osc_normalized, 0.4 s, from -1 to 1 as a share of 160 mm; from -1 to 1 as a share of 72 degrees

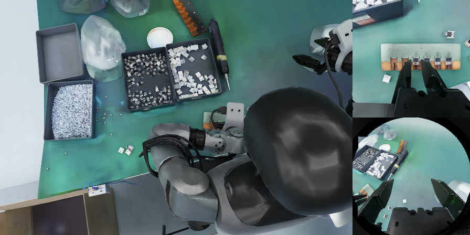R 309 -260 207, 72 37 -59, 41 -91 -6, 82. L 180 -41 23, 47 -18 -87, -30 -95 3, 19. Camera 38 160 756, 26 -5 -96, -19 -98 0

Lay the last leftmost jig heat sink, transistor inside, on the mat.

[0.000, 0.000, 0.000, 0.000, 0.000, 0.000, -1.00, 0.001, 0.005, -0.011, 0.001, -0.002, 0.002, 0.56]
